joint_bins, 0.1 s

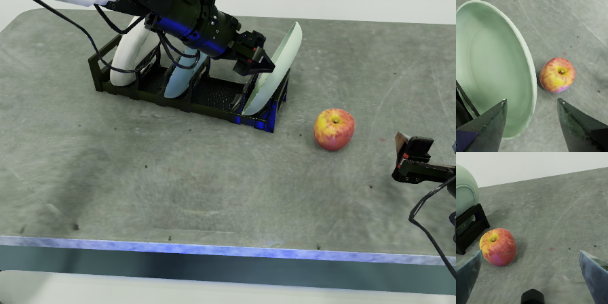R joints 7 0 0 -12 0 11, 237 -271 128, 96 13 -25, 8 -98 -20, 88. L joints -36 100 72 -13 21 6, 362 -29 171, 36 -71 -61, -81 -56 17, 45. Camera -150 2 474, 71 2 -70, 5 -100 2

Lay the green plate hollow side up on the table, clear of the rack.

128 128 128 128 128 128 255 127 133 132 127 128 128 131
